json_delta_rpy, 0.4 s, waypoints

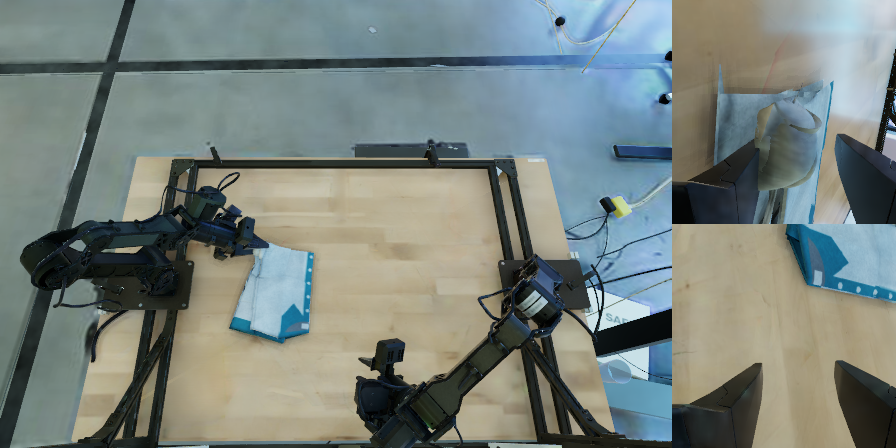R -213 -32 96, 48 55 -68, 86 -14 49, 38. L 86 221 55, -7 -82 -57, -3 -57 82, 37. Camera -298 38 1049, 41 -1 -91, -1 -100 1

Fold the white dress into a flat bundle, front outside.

{"right": {"position": {"x": -0.1, "y": -0.1, "z": -0.1}}, "left": {"position": {"x": 4.4, "y": 14.3, "z": 15.1}, "rotation": {"roll": -0.5, "pitch": -0.4, "yaw": 0.5}, "grip": 0.48}}
